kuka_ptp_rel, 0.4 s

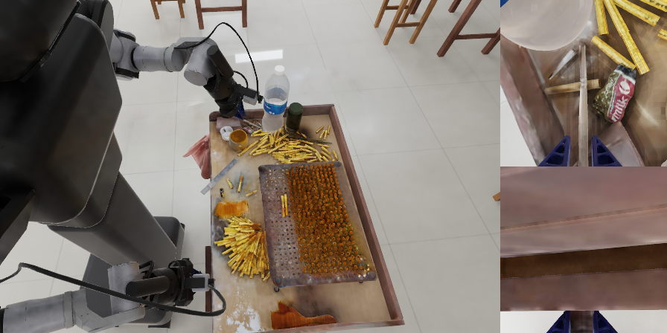R joints 22 -23 25 -104 -18 33 -75, 210 -156 -104, 51 28 -81, 9 -96 -28, 16. L joints 7 38 3 -123 26 81 96, 317 367 51, 42 8 -91, -32 -92 -23, 16. Camera 356 -321 825, -1 53 -85, 100 2 0

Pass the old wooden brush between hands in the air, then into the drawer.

R: PTP_REL {A1 8.53, A2 -1.71, A3 1.35, A4 -1.96, A5 1.61, A6 -6.55, A7 -1.18}
R: GRIP(5.4)
L: PTP_REL {A1 -1.43, A2 -0.93, A3 -1.51, A4 4.65, A5 -1.16, A6 -3.16, A7 1.03}
L: GRIP(15.5)
